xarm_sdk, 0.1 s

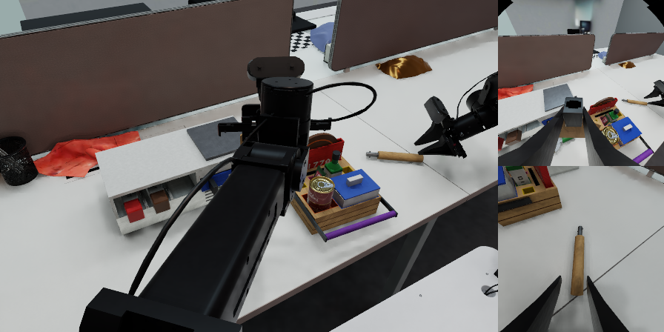R 351 -403 51, 42 64 -64, 84 -54 1, 37. L 340 77 300, 87 -40 -27, -42 -91 0, 26. Camera -113 349 631, 68 -35 -65, -45 -89 0
right.set_servo_cartesian([351.1, -402.7, 51.3, 178.8, -50.4, 58.2])
right.set_gripper_position(361)
left.set_servo_cartesian([339.6, 77.4, 300.0, -179.3, -74.1, -25.5])
left.set_gripper_position(250)

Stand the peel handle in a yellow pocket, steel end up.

right.set_servo_cartesian([361.8, -389.5, 48.4, 180.0, -30.3, 55.5])
right.set_gripper_position(370)
left.set_servo_cartesian([339.5, 77.4, 300.0, -179.3, -74.1, -25.4])
left.set_gripper_position(0)
